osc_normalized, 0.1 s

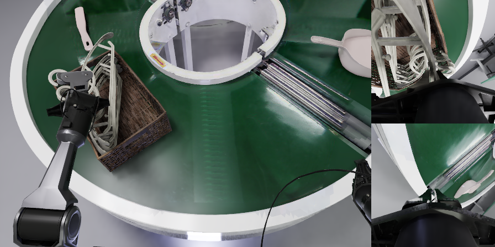R 203 -366 189, 62 -19 -76, 78 27 56, 5. L 436 369 215, 53 48 -70, -36 87 33, 10. Camera 3 10 879, 48 7 -87, 1 -100 -7

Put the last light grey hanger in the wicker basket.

[0.000, 0.000, 0.000, 0.000, 0.000, 0.000, 0.87, 0.000, 0.016, 0.003, 0.002, -0.003, 0.011, 1.00]
